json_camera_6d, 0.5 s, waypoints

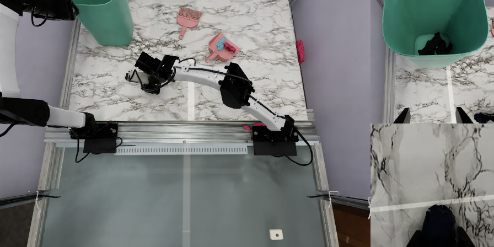R -176 -169 856, -48 15 86, 11 -97 23, 34. L -378 -366 591, 4 -40 92, 100 6 -2, 47. Camera 812, 1 -23 -97
{"right": {"position": [-0.176, -0.169, 0.856], "rotation": [-0.870, -0.203, -0.450, 0.106, -0.967, 0.232], "gripper": 0.034}, "left": {"position": [-0.378, -0.366, 0.591], "rotation": [0.046, -0.916, -0.400, 0.998, 0.058, -0.019], "gripper": 0.047}}

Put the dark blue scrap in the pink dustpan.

{"right": {"position": [-0.174, -0.170, 0.857], "rotation": [-0.872, -0.209, -0.442, 0.116, -0.966, 0.229], "gripper": 0.022}, "left": {"position": [-0.378, -0.366, 0.591], "rotation": [0.041, -0.915, -0.400, 0.998, 0.053, -0.019], "gripper": 0.047}}
